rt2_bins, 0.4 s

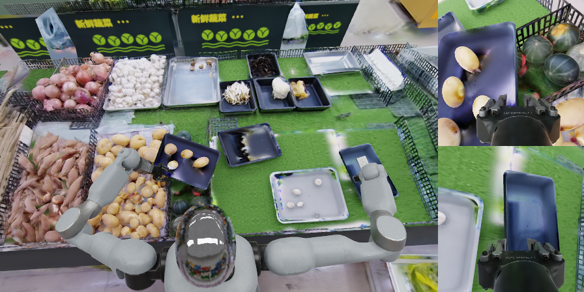R 422 -807 94, 34 -35 -87, 9 -91 40, 43. L 498 206 77, 6 -55 -83, -85 40 -33, 35. Camera -128 -30 1363, 53 -2 -85, -6 -100 -1

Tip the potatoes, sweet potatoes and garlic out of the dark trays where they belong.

0 128 128 128 128 128 128 145 128 127 128 128 128 128 176
